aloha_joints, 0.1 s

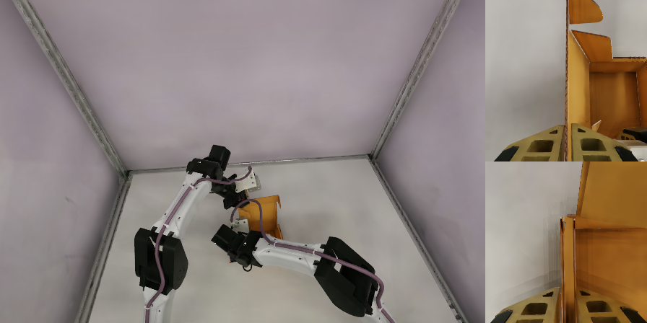R joints 55 129 95 -35 24 43, 344 66 29, 52 3 -86, 10 -99 3, 7. L joints -21 129 125 -67 33 57, 437 39 174, 6 -61 -79, -99 -10 1, 1. Camera -41 63 884, 68 -2 -73, -7 -100 -3
[-0.366, 2.249, 2.190, -1.176, 0.574, 0.998, 0.01, 0.958, 2.252, 1.654, -0.609, 0.419, 0.758, 0.07]

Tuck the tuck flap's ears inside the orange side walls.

[-0.365, 2.250, 2.188, -1.180, 0.572, 0.999, 0.00, 0.956, 2.248, 1.647, -0.608, 0.413, 0.756, 0.30]
